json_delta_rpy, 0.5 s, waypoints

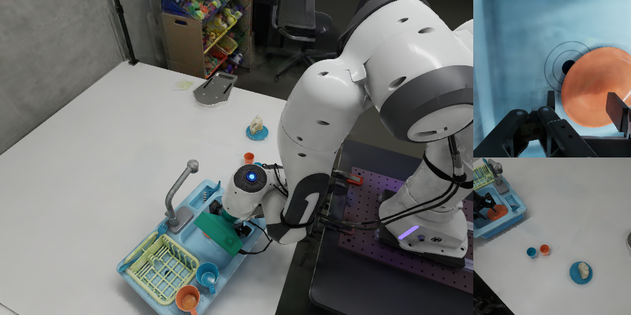R 485 178 65, 23 -6 -97, 94 -24 24, 56. Camera 299 539 884, 24 -60 -76, -93 -38 0

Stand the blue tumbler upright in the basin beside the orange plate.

{"arm": {"position": {"x": -2.9, "y": -4.0, "z": 51.4}, "rotation": {"roll": 0.0, "pitch": 0.3, "yaw": 0.8}}}
